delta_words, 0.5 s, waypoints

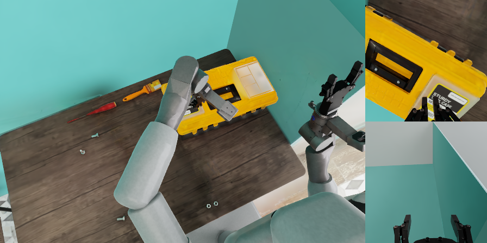R 385 527 346, -14 -96 26, 88 0 47, 70. L 67 846 431, 16 97 15, -64 22 -74, 9. Camera 1118, 0 92 39, 100 0 0

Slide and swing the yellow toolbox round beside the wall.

R right 0 tipaway 0 L right 54 down 30 away 34 tipaway 11 cw 22 tipleft 10 close 1
